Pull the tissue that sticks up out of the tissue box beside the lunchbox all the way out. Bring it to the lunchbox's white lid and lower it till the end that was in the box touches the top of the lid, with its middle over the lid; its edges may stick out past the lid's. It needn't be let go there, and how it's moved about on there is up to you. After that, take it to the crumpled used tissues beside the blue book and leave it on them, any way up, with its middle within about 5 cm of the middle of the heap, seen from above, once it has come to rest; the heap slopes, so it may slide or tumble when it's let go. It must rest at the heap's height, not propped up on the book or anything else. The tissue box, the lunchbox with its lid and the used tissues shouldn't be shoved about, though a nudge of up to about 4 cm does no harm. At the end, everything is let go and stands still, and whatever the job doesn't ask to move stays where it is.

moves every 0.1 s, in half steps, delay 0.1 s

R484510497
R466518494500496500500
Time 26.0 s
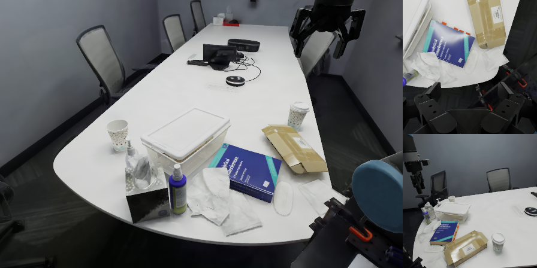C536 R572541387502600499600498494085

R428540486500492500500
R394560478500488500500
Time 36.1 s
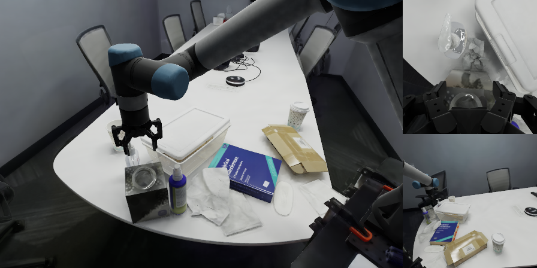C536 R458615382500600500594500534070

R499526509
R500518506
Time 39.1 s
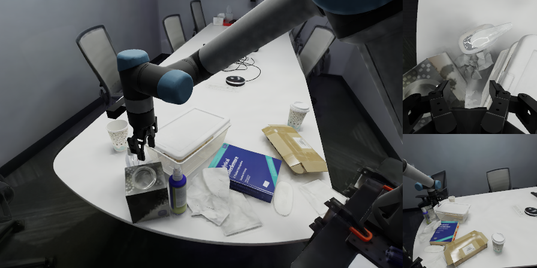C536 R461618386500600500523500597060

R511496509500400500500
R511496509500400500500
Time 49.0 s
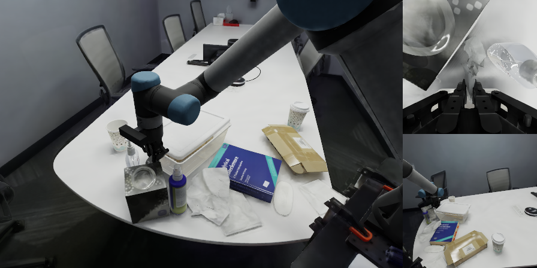C536 R464632390498600502420498560007

R498370501
R498362501
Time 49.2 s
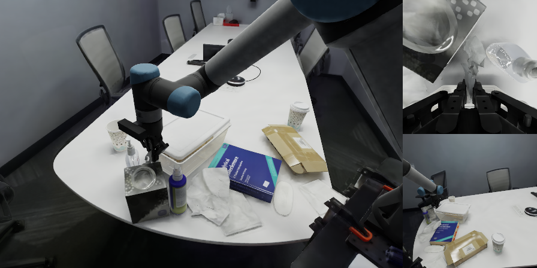C536 R465626390498600501420498560007

R498362501
R498368501
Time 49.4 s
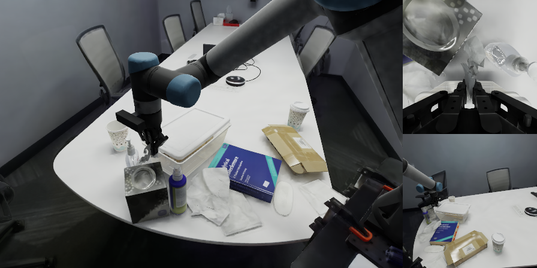C536 R465619390498600501420498560007

R498388501
R498406501
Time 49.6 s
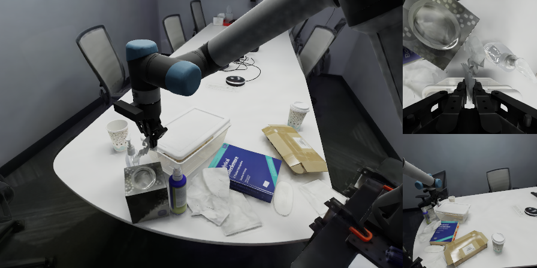C536 R464612390498600501420498560007

R498434501
R498454501
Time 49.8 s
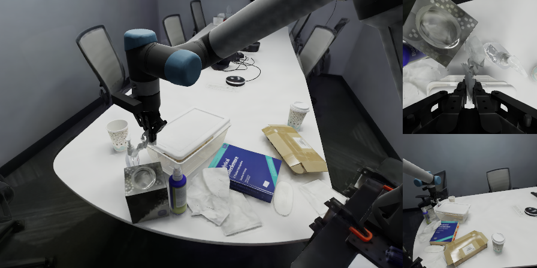C536 R464606390498600501420498560007

R500470500
R500480500
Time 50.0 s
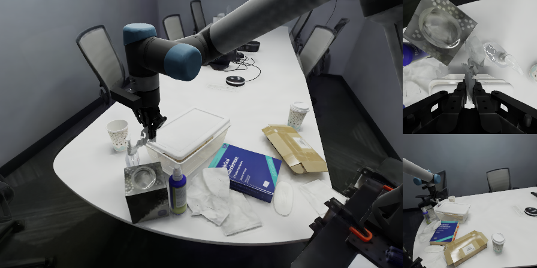C536 R464604390498600501420498560007

R500484500
R498486501
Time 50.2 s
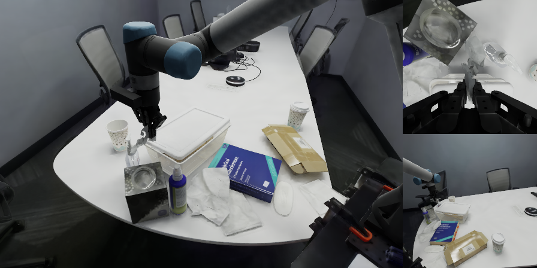C536 R464603390498600501420498560007

R498488501
R498492501
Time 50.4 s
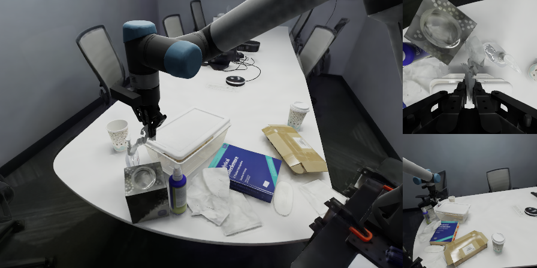C536 R464602390498600502420498560007

R500496500
hold
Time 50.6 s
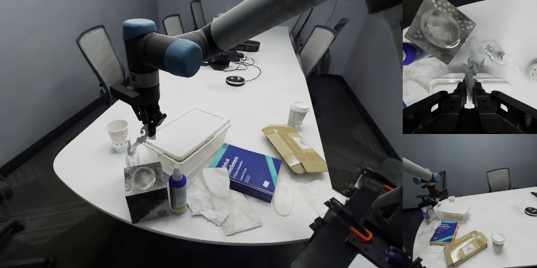C536 R464602390498600502420497560007

hold
hold
